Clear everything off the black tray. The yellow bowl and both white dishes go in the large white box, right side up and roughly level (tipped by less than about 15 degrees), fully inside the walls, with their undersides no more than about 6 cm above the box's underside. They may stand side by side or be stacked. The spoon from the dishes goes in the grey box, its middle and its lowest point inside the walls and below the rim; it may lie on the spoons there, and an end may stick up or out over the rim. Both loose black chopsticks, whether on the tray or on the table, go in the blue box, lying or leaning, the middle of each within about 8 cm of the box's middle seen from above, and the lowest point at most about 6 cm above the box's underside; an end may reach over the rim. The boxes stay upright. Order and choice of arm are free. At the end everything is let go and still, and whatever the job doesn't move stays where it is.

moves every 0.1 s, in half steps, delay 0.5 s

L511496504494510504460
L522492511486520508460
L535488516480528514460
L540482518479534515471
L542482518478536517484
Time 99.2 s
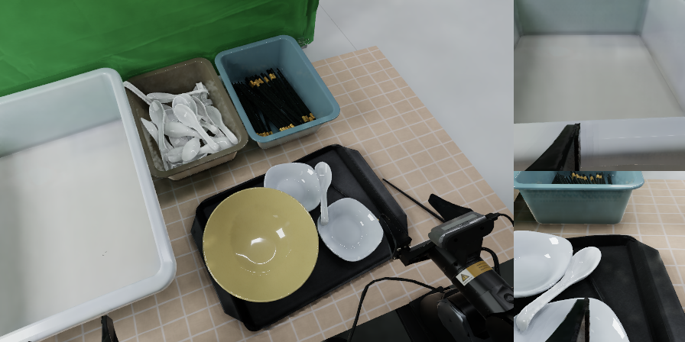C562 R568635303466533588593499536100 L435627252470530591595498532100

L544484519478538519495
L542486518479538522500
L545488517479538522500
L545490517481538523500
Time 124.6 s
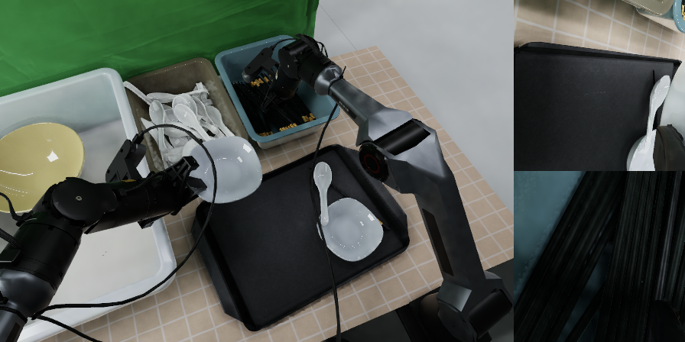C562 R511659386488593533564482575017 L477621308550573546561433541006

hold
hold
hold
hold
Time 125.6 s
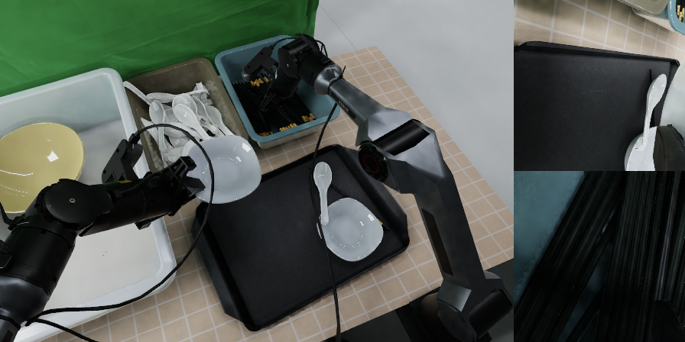C562 R511659386488594533564482575017 L476620307550573547561432541006

L426496469499486497495
L426498469500488500495
L429500468500492500495
L431502467503494499495
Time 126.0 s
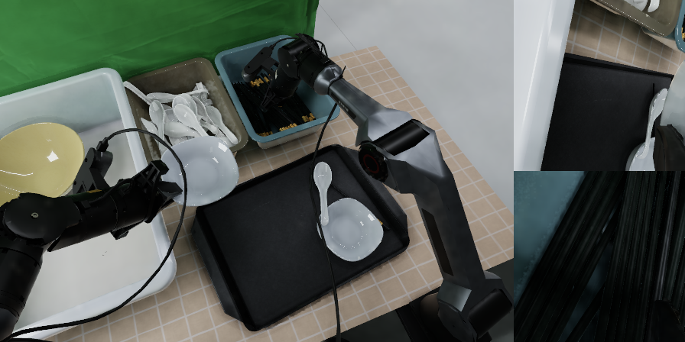C562 R511659386488594533564482575017 L465617303545572552555431548006

R504478495502500501500 L432506465
R505454491504500501500 L434508466503500499495
R511434478505506504514 L436512467504502501495
R514420469502512507514 L436516465504504501495
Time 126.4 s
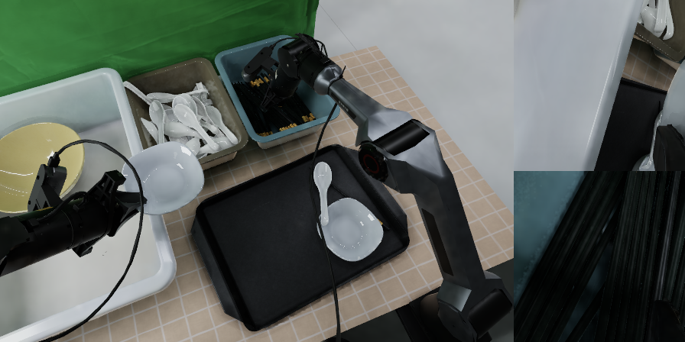C562 R511659386488594533564482575017 L451616298540573555551432553006

R518428453496524509507 L438526467504504500495
R522438444491534512500 L438534472
R527454431486542509500 L443548482
R531464424484544509500 L445556492
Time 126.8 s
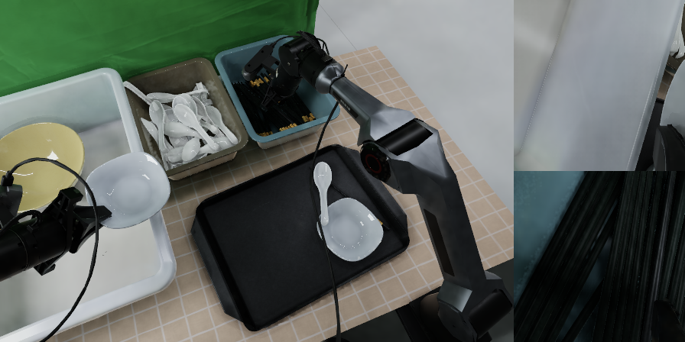C562 R512654385488593534565481574024 L438617293538572558550431553006

R533474420484544507500 L454564504498500495495
R535480419486544508500 L462570511496498494495
R534486417487544506500 L469574520494494493495
R534490417487542506500 L472578528493492495495
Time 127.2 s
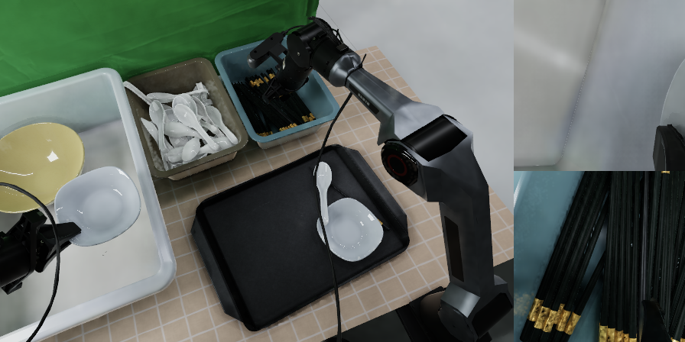C562 R515643377488594533577487562030 L427621287537571560551431551006

R534494419490540505500 L474580533493490495495
R534498419490536505500 L478580534493490495495
R533502420490532503500 L484580535493492495495
R532504422492530503500 L490578532493492495495
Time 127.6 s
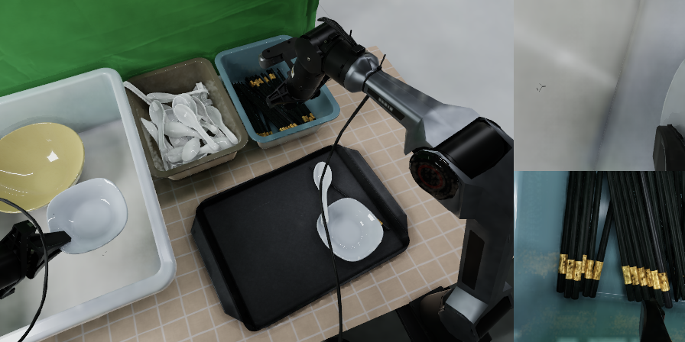C562 R520639364493596528591494541030 L420632288538572558550431552006

R532508422493528502500 L496568526495494496495
R532510422495526502500 L500558523
R532512422496524500500 L504546517
R530514428496520500500 L506538511
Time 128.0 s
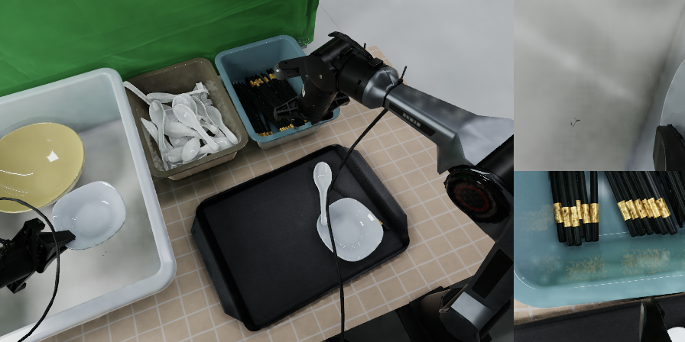C562 R525638351497597523597497523030 L415643292536573558546432557006

R521510450498514499500 L509526505
R518510460500510500500 L511522504
R516508463500508500500 L512522502
R516510465499508502500 L512522502
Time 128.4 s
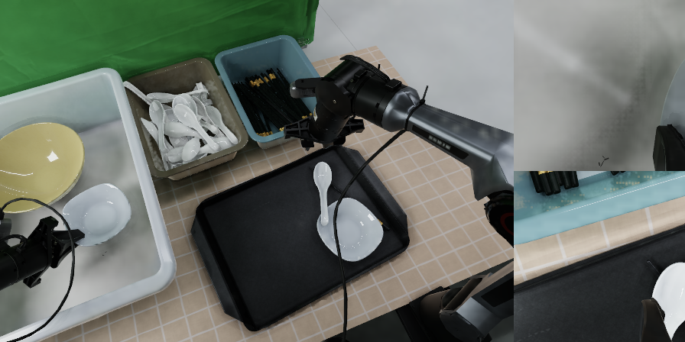C562 R530639338501598519600498508030 L413653296535574558543433560006

R513508471499506502500 L515522501
R512508475500506500500 L514522503
R508506479 L512520502
R507506481 L513516501
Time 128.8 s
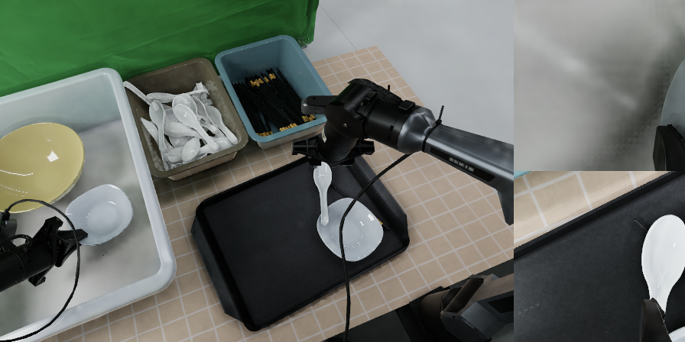C562 R534640329503599517600497499030 L413656297534574558543433560006

R509506482500502500500 L513512501
R507504488 L513510501
R507504488 L513510501498502495514
R508504486500502500500 L513510501498502495511
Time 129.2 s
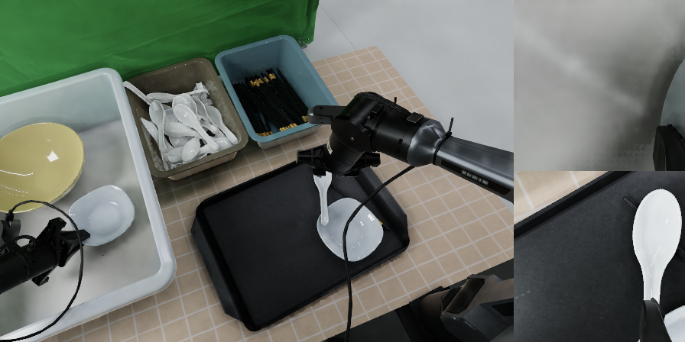C562 R536641324504599516600497495030 L413658297534574558543433560006

R507504488 L509508499499502497507
R505504491 L509506499
R504504495 L507504498
R505502498 L505504498
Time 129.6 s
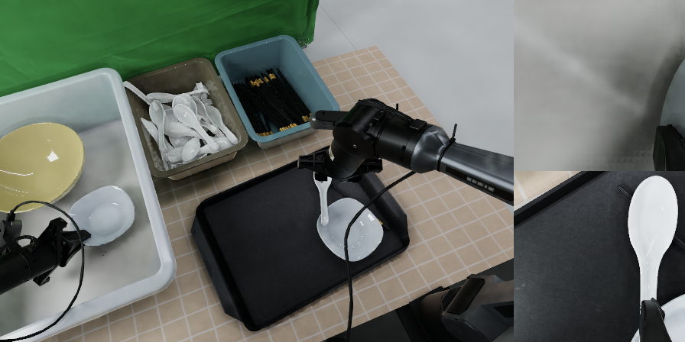C562 R536642322504599516600497494030 L413659297534574558543433560007

R505502498 L503502497
R503502497
R503502499
hold
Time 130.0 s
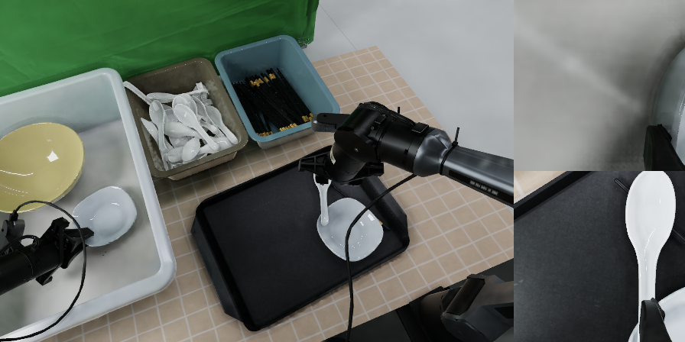C562 R537642321504599515600497492030 L414659298535574558543433560016

hold
hold
R497522501 L494488489
R497542503500502500500 L487474478
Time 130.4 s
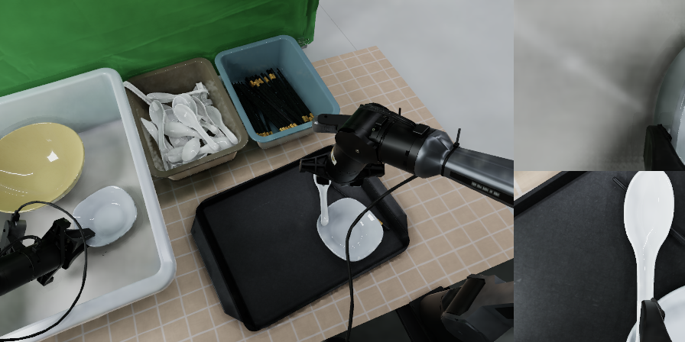C562 R537642320504599515600497493030 L414660298535574557543433560016

R494564504 L484454475
R492578505 L482440474
R492578505 L489426483
R493574506 L495414492
R496558505 L510414497499504502509
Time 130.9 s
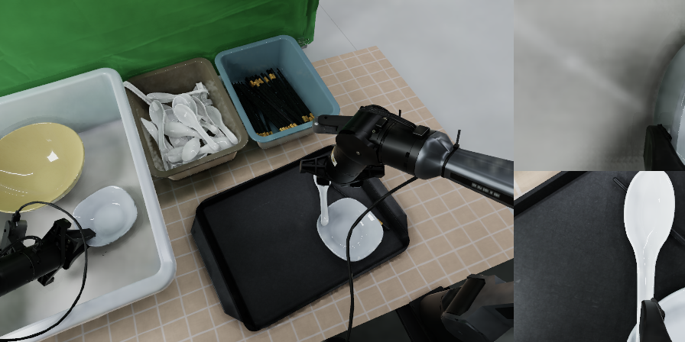C562 R537644321504599516600497493030 L415659297537574557543432560016

R498544506 L523418500499508504509
R499532504 L538426502499510504505
R499526502 L551430502500512504500
R502520501 L556432505500514504500
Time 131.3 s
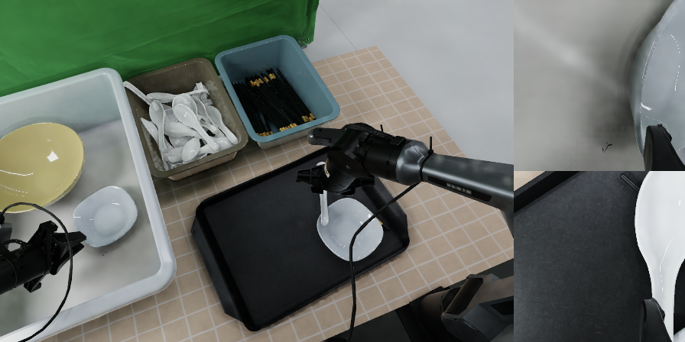C562 R536655321504599516600497492030 L414650293538573557543432560016

R503514499 L556434505500514504500
R503512499498502499493 L558438505500514504500
R503510499498502499493 L560440506500514504500
R503510499498502499473 L564448506500514504500
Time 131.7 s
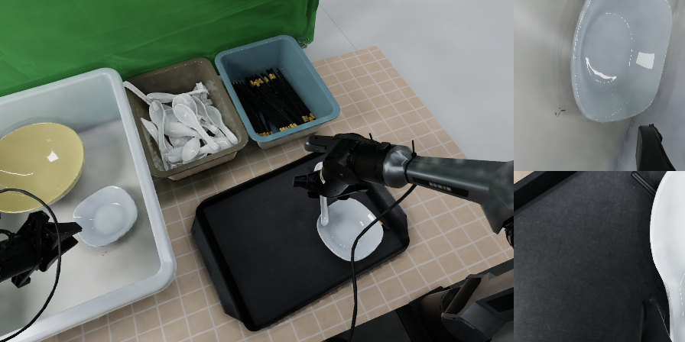C562 R536661322504599517600498493030 L421637293541574554546432558025

R503510499496502499476 L568452507500512504500
R503510497496502499485 L572460508502512505500
R503508499498502499485 L572464508502512505500
R503484497498502499485 L574470509502512505500
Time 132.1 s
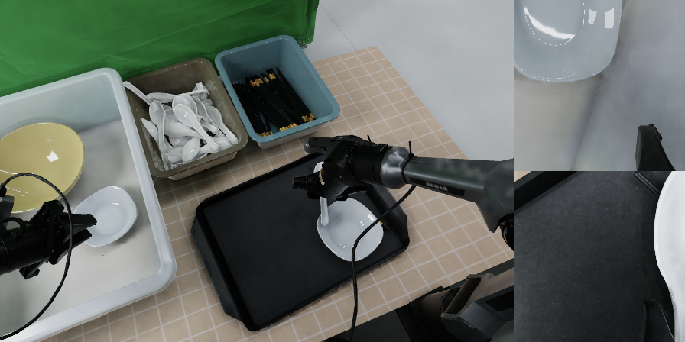C562 R535662322503599517600498493025 L432628294546574549552433553025

R503460497 L573472511504510506500
R500434500 L572478513504508506500
R494410504500500500490 L571480517506508507500
R480400514505494504490 L570486518506508507500
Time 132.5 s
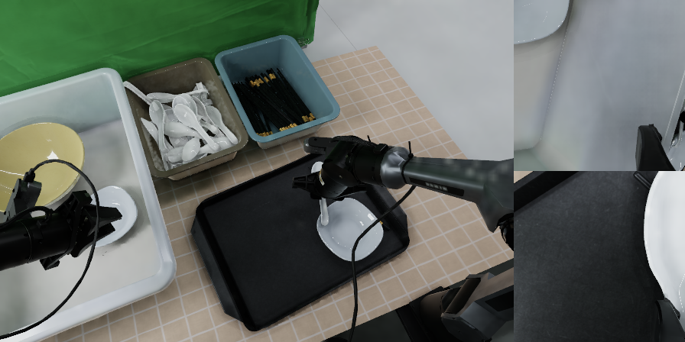C562 R535662322503599517600498492017 L446623294550575543557433549025

R471402519507490505490 L569488520508506507500
R456412526511486504490 L569492520509506505500
R445422530513482505490 L571494521509508505500
R434436537515480506490 L571500521507508503500
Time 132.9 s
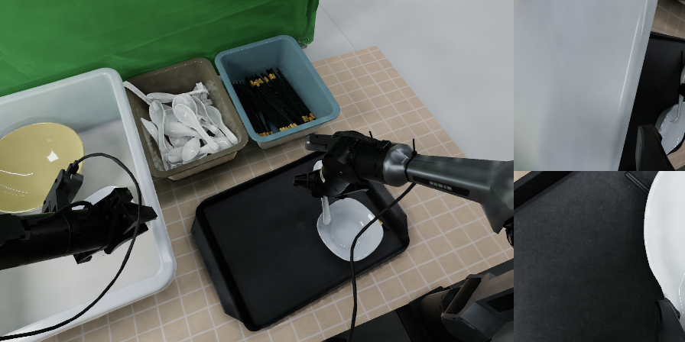C562 R536656322505599515600496491017 L461621293554576537561435544025

R432448542516478504490 L570508523507508503500
R431458546515478501490 L570514523507508503500
R429462545515478501490 L570516523507508503500
R428466547516480504490 L572516526508510501500
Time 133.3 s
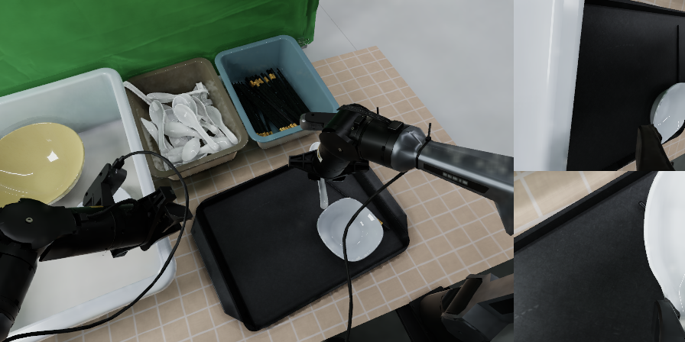C562 R530644327502598520600499496017 L475621293556576533566435538025

R428470547516480504490 L572518526509510499500
R431472544514482503490 L572522526509510499500
R437472540514484503490 L572524526509510499500
R450474530512486502490 L572524526511510500500
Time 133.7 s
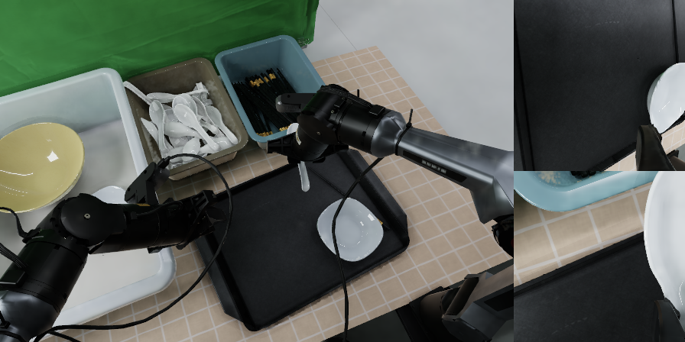C562 R518639334498597526600500506017 L488625293558577527570436532025

R461476523510488502490 L572526526511512498500
R472476517508490501490 L572528526511512498500
R478478513506492500490 L565526525511510498500
R486478508506494500490 L546516524509506499500
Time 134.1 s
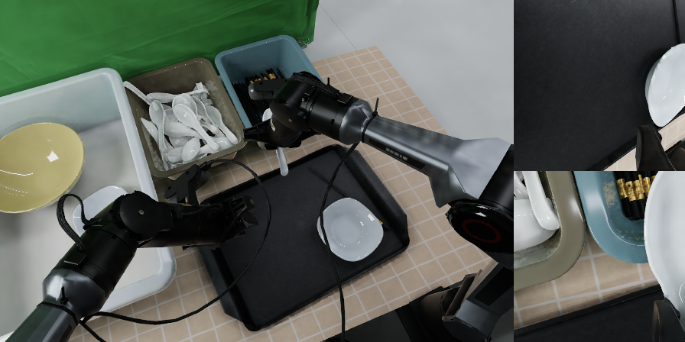C562 R507638342494595531599501515017 L501631293560577522573436526025

R487478506506494502490 L537510525509504499500
R487476506506494502490 L533508526509502499500
R486476508506494502490 L529506524509502499500
R488476504506496502490 L526504523509502499500
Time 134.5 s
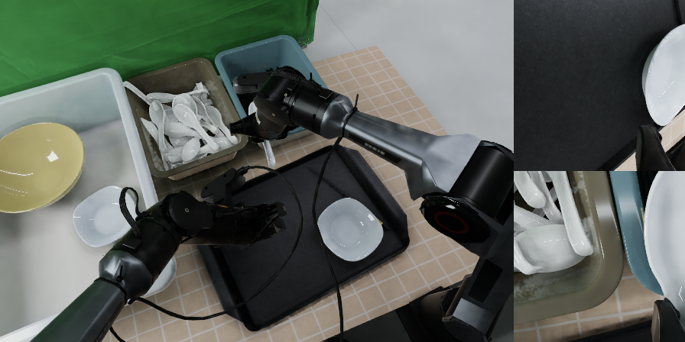C562 R502638345492594534598501518017 L512637293562576518574435519025

R493478502 L522502521509500499500
R496478500 L517498522509500499500
R496478500 L515498523509500499500
R496476500 L515498523509500499500
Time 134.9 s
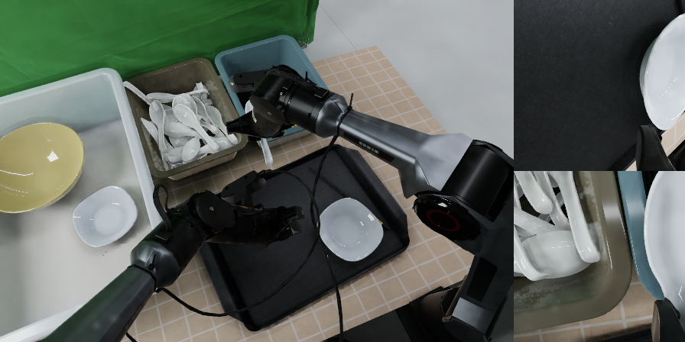C562 R500638346492594534598501520017 L519642294563576514575435514025

R496480500 L511494521509498499500
R498484499 L511494521507498498500
R500488500 L513496522507498498500
R500490500 L511494521507496498500
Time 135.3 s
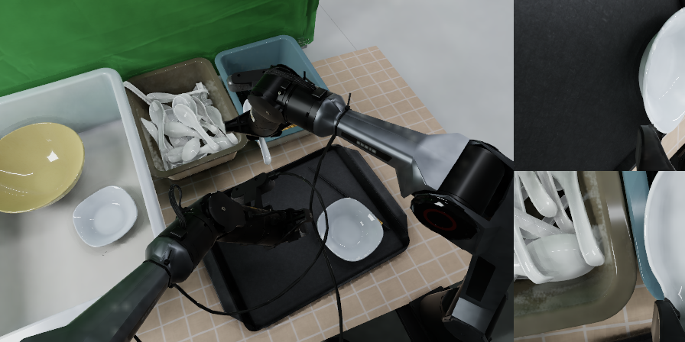C562 R500638347492593535598501520017 L522644294564576513575435512025

R500494500 L507492520509496499500
L503490520509496499500
L500490522509496499500
L499490519507496498500
